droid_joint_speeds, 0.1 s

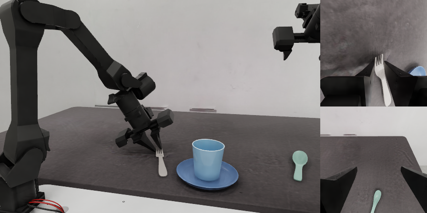R joints -1 71 79 -46 0 0, 358 -310 295, 78 0 -63, 0 -100 0, 86. L joints -29 96 50 -19 18 -35, 287 88 23, 20 -46 -86, -1 -88 47, 18. Camera -333 -52 289, 96 20 -21, 20 -98 0

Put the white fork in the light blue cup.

[0.00, 0.00, 0.00, 0.00, 0.00, 0.00, 0.00, 0.05, -0.17, -0.02, -0.16, 0.03, 0.04, 0.69]
